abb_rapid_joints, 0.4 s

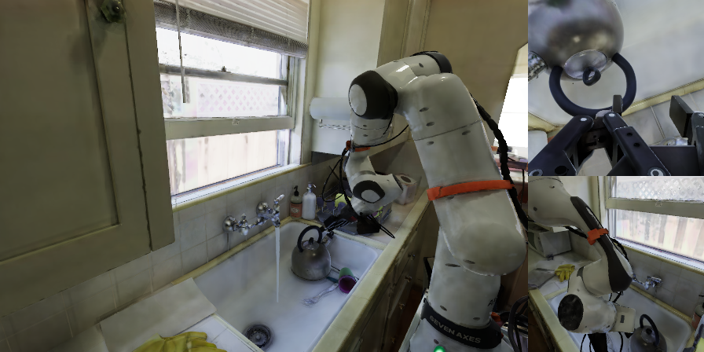R joints 10 24 -48 -139 109 133 -115, 460 -277 106, 67 12 -73, 14 95 29, 50. Camera 0 616 614, 65 -71 -28, -73 -68 1
MoveAbsJ [9.7,23.8,-48.3,-139.5,108.7,133.2,-115.3], vmax, fine, tool0;
g_MoveTo 49.7;

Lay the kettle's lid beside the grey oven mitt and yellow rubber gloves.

MoveAbsJ [9.1,32.9,-45.0,-135.7,128.4,133.5,-125.9], vmax, fine, tool0;
g_MoveTo 49.9;
